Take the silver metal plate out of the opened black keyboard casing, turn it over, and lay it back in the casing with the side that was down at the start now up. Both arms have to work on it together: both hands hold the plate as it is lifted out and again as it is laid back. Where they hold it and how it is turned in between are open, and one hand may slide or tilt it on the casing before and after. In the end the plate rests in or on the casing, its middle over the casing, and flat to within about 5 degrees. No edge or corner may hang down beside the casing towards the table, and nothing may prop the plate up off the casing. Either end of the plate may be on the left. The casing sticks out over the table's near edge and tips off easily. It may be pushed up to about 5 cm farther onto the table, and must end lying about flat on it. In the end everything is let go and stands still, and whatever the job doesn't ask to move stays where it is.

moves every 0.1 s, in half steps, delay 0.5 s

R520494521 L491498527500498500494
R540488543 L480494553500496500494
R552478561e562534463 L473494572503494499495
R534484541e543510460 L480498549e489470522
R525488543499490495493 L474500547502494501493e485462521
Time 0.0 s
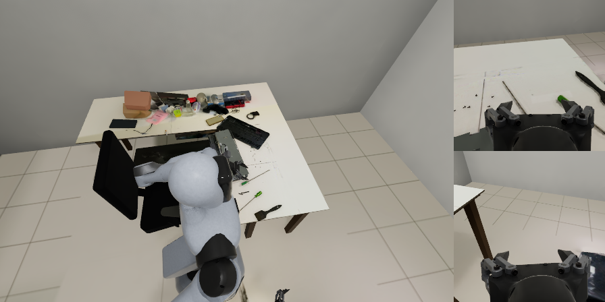C553 R580773250572558537548497412090e437729220 L537773410580559496498497400090e394722376

R531492549496488491493 L463500555502494501493
R538488558496486488494 L457500568502494501495
R532490559497482486495e555494451 L454500566502494501492
R530490560495480485500e556484442 L450500563503492499493
R523498556494480487500 L450500561501492498495
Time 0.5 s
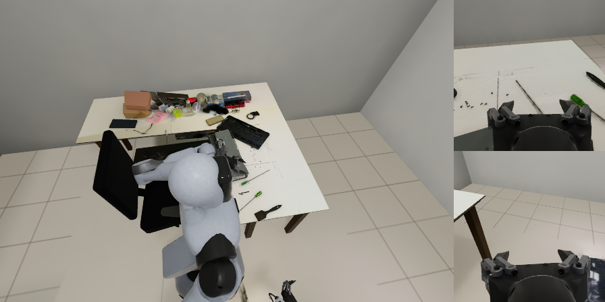C553 R588771259572558538548497412089e447734214 L533771421581558499501497400083e393719377

R521496559495480485500 L443502559500492500492e489474496
R518496560495480485500 L442502558502492501493e489472496
R517496561495480485500e555498470 L439504555502494501495
R514496562495480485493e557496471 L440504553500494500493
R509500563493480484493 L435506554500492500494
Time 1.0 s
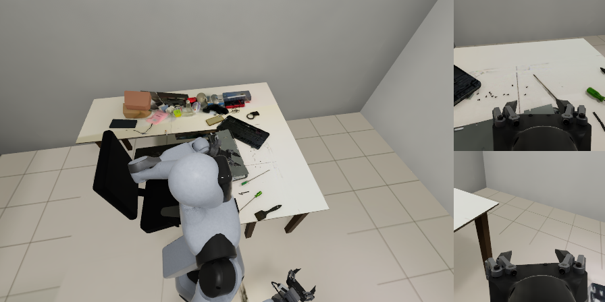C553 R596768273573551546559487421080e459735204 L523770435582558503505499400072e391714377

R507500562495480485495 L437506551502492501495
R501500564495480485495 L436506548502492501492
R500500563495480485500 L435506547501492498493
R499502564495480485500 L433508546501492498495
R495502562495480485500 L431512545500492500492
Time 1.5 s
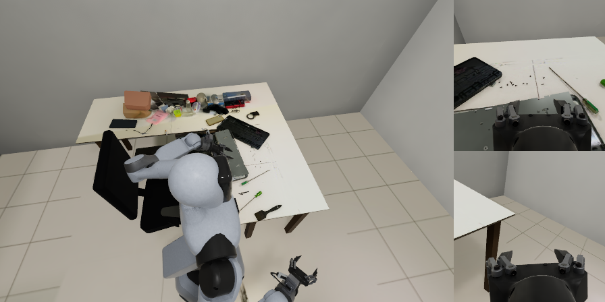C553 R600766288570544556570474433076e472736198 L510770448582557507510499400062e389709376

R490504564495480485500 L432512543500492500493
R488504563495480485500 L432514543500492500495
R485506563495480485493 L430516542500492500492
R484506562493480484493 L430516542503492499493e497490505
R482506561494480487495 L433518542503492499495e498492508
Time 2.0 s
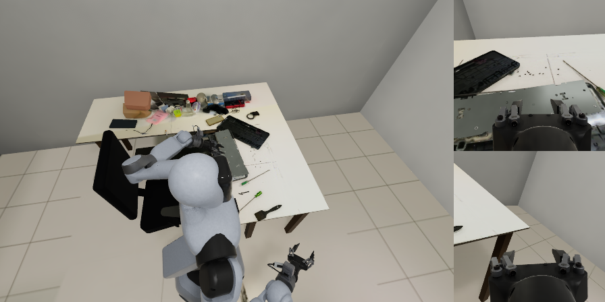C553 R601766304565537566576461448070e483738197 L495771458582556512515500401052e388707373

R480506560494480487500 L433526537500494500492
R478506559495480485500 L438530537500494500493
R478506557497482486500 L443528536500494500495
R486506536498488492500 L463518522
R487506530497490493493 L474522520500496500493
